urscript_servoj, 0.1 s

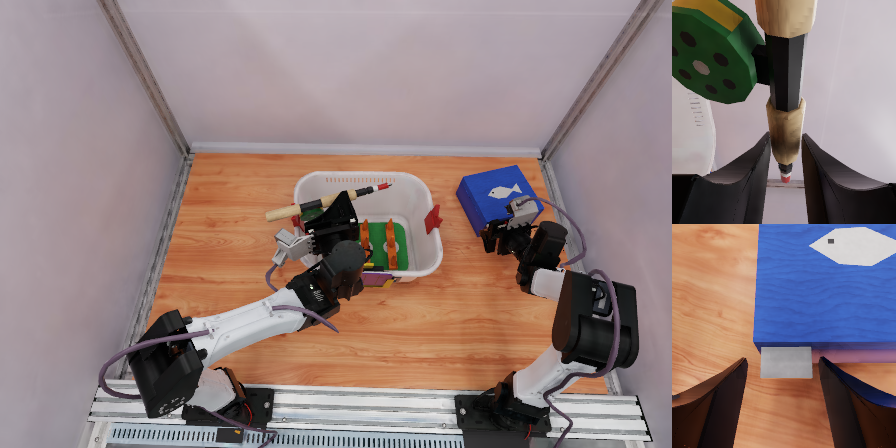R joints -15 101 40 35 -28 -13, 438 -346 62, 89 25 -38, 28 -96 1, 57. L joints -56 84 57 24 -70 -94, 354 59 312, 97 26 -3, 2 2 100, 23. Camera -89 48 970, 51 3 -86, 3 -100 -1
servoj([-0.2641, 1.7635, 0.7045, 0.6172, -0.4923, -0.2343]) # right
rq_move(82) # right
servoj([-0.9690, 1.4729, 0.9883, 0.4274, -1.2255, -1.6362]) # left
rq_move(184) # left

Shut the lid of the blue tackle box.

servoj([-0.2831, 1.7145, 0.6894, 0.5803, -0.5065, -0.2505]) # right
rq_move(79) # right
rq_move(255) # left
